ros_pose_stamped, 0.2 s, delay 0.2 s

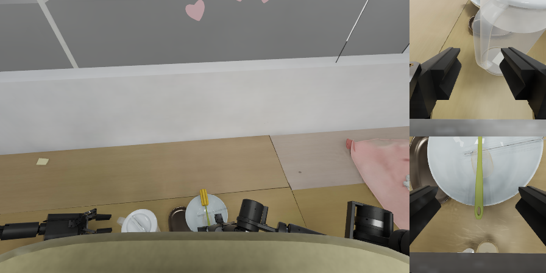R 376 -35 137, 34 21 -92, 20 -97 -15, 76. L 375 391 186, 27 -75 -61, -94 -35 1, 43. Base. Camera 117 -1 1008, 66 0 -75, 0 -100 0
right_pose: {position: {x: 0.3756, y: -0.0353, z: 0.1372}, orientation: {x: -0.975, y: -0.087, z: -0.181, w: 0.093}}
right_gripper: {position: 0.0756}
left_pose: {position: {x: 0.3754, y: 0.3912, z: 0.1856}, orientation: {x: 0.736, y: -0.511, z: 0.362, w: 0.257}}
left_gripper: {position: 0.0428}
base: {forward: 0.0000, left: 0.0000, turn_left: 0.000}

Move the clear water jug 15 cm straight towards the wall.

right_pose: {position: {x: 0.3753, y: -0.0351, z: 0.1372}, orientation: {x: -0.975, y: -0.087, z: -0.182, w: 0.094}}
right_gripper: {position: 0.0771}
left_pose: {position: {x: 0.3815, y: 0.3741, z: 0.1717}, orientation: {x: 0.738, y: -0.508, z: 0.363, w: 0.255}}
left_gripper: {position: 0.0461}
